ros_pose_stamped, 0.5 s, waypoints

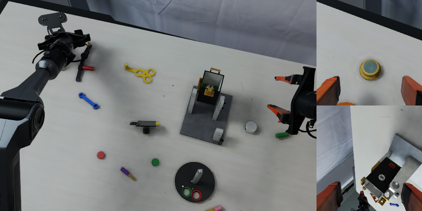R 492 -241 202, 51 58 -64, -76 -5 -65, 70. L 622 431 56, 68 36 -64, 46 -89 -1, 69. Camera 68 -32 895, 41 10 -91, 25 -97 0
right_pose: {position: {x: 0.4918, y: -0.2411, z: 0.2020}, orientation: {x: -0.722, y: 0.545, z: -0.033, w: 0.424}}
right_gripper: {position: 0.0695}
left_pose: {position: {x: 0.6219, y: 0.4314, z: 0.0561}, orientation: {x: -0.880, y: -0.215, z: -0.410, w: 0.104}}
left_gripper: {position: 0.0692}

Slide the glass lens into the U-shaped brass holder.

right_pose: {position: {x: 0.4918, y: -0.2411, z: 0.2021}, orientation: {x: -0.723, y: 0.545, z: -0.033, w: 0.424}}
right_gripper: {position: 0.0687}
left_pose: {position: {x: 0.6210, y: 0.4336, z: 0.0537}, orientation: {x: -0.881, y: -0.216, z: -0.409, w: 0.103}}
left_gripper: {position: 0.0702}
